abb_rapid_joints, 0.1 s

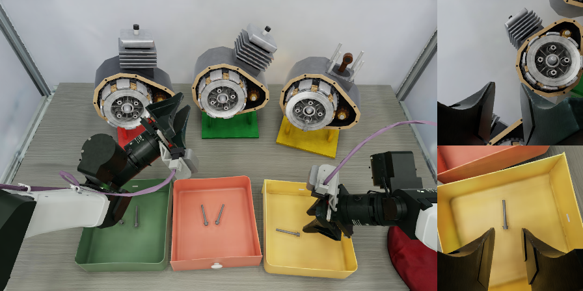R joints 1 79 45 -31 -48 -61, 277 -192 93, 26 74 -61, 95 -30 4, 32. L joints -21 105 46 74 30 66, 450 79 247, 61 -76 23, -9 -35 -93, 31. Camera 4 0 709, 60 1 -80, 2 -100 0
T_ROB_R: MoveAbsJ [1.0,79.2,44.8,-30.7,-47.9,-60.9], vmax, fine, tool0;
T_ROB_R: g_MoveTo 31.6;
T_ROB_L: MoveAbsJ [-21.1,104.9,46.1,73.8,29.8,66.1], vmax, fine, tool0;
T_ROB_L: g_MoveTo 31.3;

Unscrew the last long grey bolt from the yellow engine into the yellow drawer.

T_ROB_R: MoveAbsJ [3.9,73.3,40.1,-16.7,-40.6,-44.1], vmax, fine, tool0;
T_ROB_R: g_MoveTo 31.8;
T_ROB_L: g_MoveTo 31.5;
